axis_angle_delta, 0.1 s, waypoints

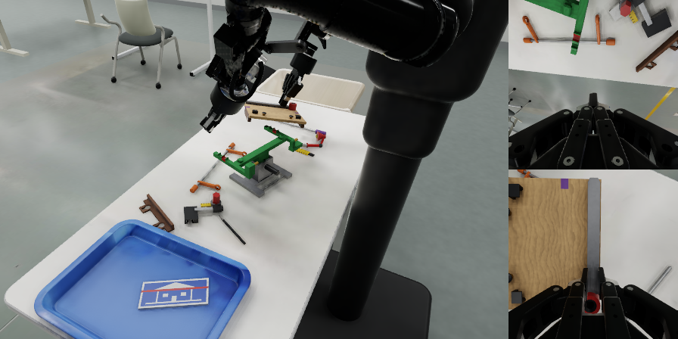R 398 -174 148, 25 39 -88, 63 -76 -16, 16. L 418 202 228, 56 -12 -82, -4 98 -17, 0. Camera -76 807 677, 41 -69 -60, -86 -52 1

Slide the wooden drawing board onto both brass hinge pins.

right position: -1.1 4.6 1.1; rotation: -0.15 -0.09 0.98 13.6; gripper: 0.0
left position: 0.0 0.0 0.0; rotation: -0.44 0.56 -0.70 0.5
